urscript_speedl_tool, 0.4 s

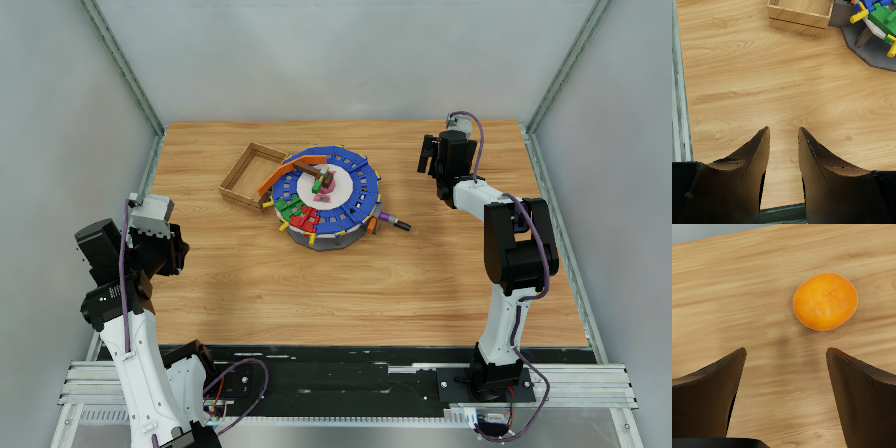R 266 852 688, 14 46 88, 99 3 -17, 77. L -337 728 376, 14 53 83, 98 3 -18, 26. Camera 941, -2 86 50, 100 2 0

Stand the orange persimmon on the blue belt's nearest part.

speedl(in_tool([0.002, 0.027, 0.070, -0.39, -0.03, 0.18]), a=5) # right
rq_move(17) # right
speedl(in_tool([0.001, 0.000, 0.001, 0.00, 0.02, 0.00]), a=5) # left
rq_move(176) # left
